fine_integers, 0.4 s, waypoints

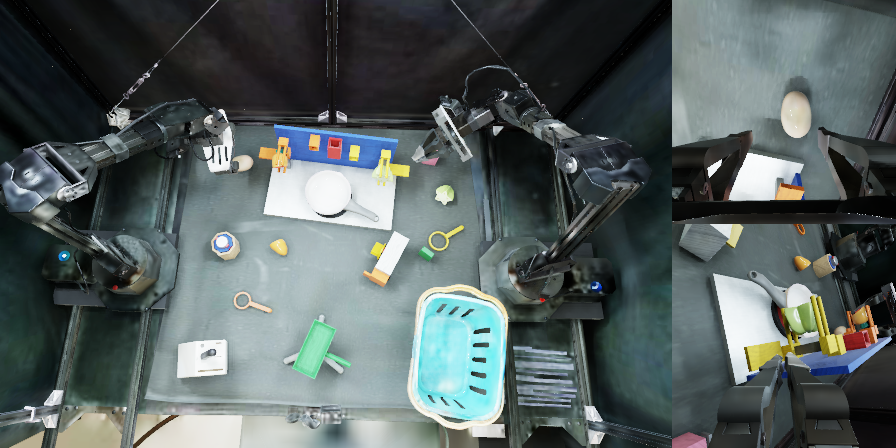R 264 -206 139, -34 79 -51, 29 60 75, 0. L 271 242 91, 5 -2 -100, 98 18 4, 61. Camera -192 -20 1043, 30 0 -95, 3 -100 1
26397,-20633,13913,-1425,-23913,-12267,0,27105,24244,9118,19868,23725,226,6139

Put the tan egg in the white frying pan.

26428,-20625,13921,-1411,-23914,-12268,0,29240,24101,6494,18644,25448,85,6160
